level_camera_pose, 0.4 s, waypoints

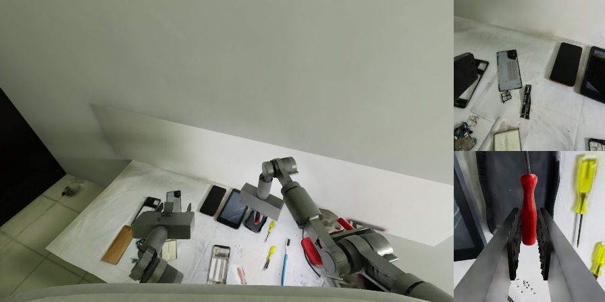R 140 850 473, 0 100 -1, 84 -1 -54, 12. L -178 683 426, 1 57 82, 100 0 -1, 94. Base. Camera 904, 1 69 73, 100 -1 0
R535712368500600499584499446012 L455671356501557582600500499094 B500500500

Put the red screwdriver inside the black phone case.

R534715369500600500583500445005
